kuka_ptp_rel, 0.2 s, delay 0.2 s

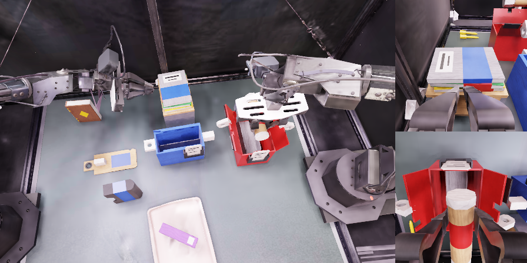R joints -25 -16 28 -6 74 66, 138 -226 180, 10 2 -100, -1 100 2, 29. L joints 53 19 22 -97 40 123, 326 42 131, 7 -91 -40, -100 -7 0, 3. Camera -122 -38 732, 43 -6 -90, -14 -99 0

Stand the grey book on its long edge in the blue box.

R: PTP_REL {A1 -0.06, A2 0.05, A3 0.00, A4 0.00, A5 -0.06, A6 0.06}
R: GRIP(17.8)
L: PTP_REL {A1 0.01, A2 -0.02, A3 -0.19, A4 -0.12, A5 -0.10, A6 -0.01}
L: GRIP(2.2)
